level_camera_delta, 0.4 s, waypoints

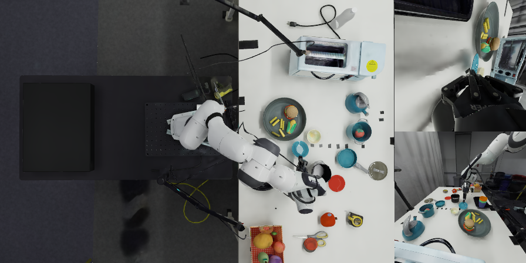R 622 1932 -123, 14 67 72, 11 -74 67, 4. Camera 1992, 2 100 1, 100 -2 0

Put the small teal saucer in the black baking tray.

R494395503500449500496
